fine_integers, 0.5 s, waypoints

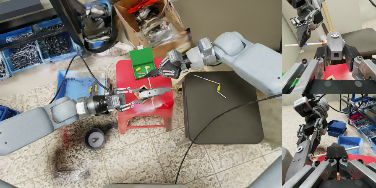R 452 -8 581, -21 93 -32, 98 22 0, 0. L 390 -8 559, 22 -98 -2, -93 -20 -31, 29. Camera 154 3 1285, 31 1 -95, 0 -100 -1
45185,-756,58134,-12550,-15594,-8969,0,39024,-782,55925,12481,-13726,15781,2898

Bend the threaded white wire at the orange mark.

45203,-817,58024,-12590,-15610,-8941,0,39053,-859,56452,8360,-18672,19952,0
